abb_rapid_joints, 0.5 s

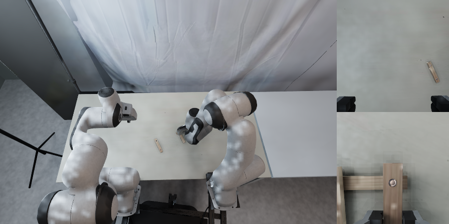R joints 19 27 0 -151 -18 178 62, 368 -142 38, 1 0 -100, 34 -94 0, 19. L joints -1 -38 0 -160 0 121 46, 326 290 326, -1 0 -100, -3 -100 0, 78. Camera -163 42 1281, 49 -3 -87, -5 -100 0
T_ROB_R: MoveAbsJ [18.8,26.7,0.5,-151.2,-17.6,178.5,62.1], vmax, fine, tool0;
T_ROB_R: g_MoveTo 18.5;
T_ROB_L: MoveAbsJ [-1.0,-38.0,0.0,-159.5,-0.3,120.6,45.7], vmax, fine, tool0;
T_ROB_L: g_MoveTo 78.0;

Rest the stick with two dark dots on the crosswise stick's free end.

T_ROB_R: MoveAbsJ [18.6,29.0,0.5,-150.1,-18.1,179.1,61.5], vmax, fine, tool0;
T_ROB_R: g_MoveTo 0.2;
